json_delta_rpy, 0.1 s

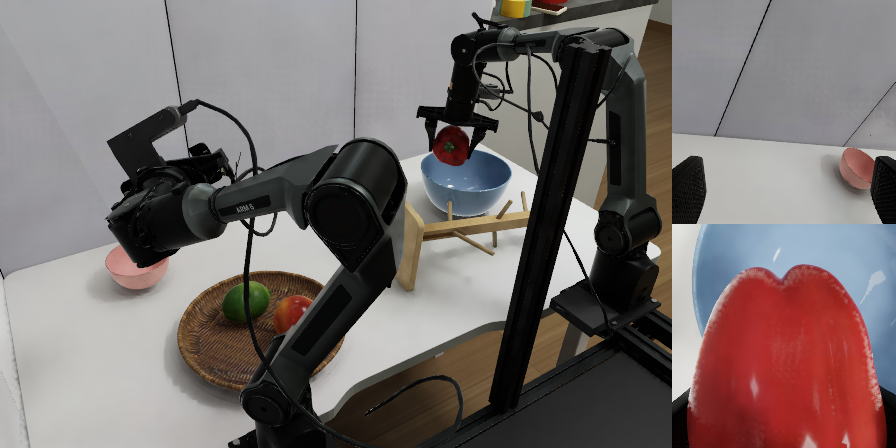R 410 -283 164, 12 0 -99, -71 -70 -9, 72. L 310 312 327, 89 -41 -21, -30 -86 42, 78. Camera -439 485 733, 72 -41 -56, -50 -87 0

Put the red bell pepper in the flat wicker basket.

{"right": {"position": {"x": 5.2, "y": 30.6, "z": 5.9}, "rotation": {"roll": 0.0, "pitch": -1.2, "yaw": 6.2}, "grip": 0.32}}
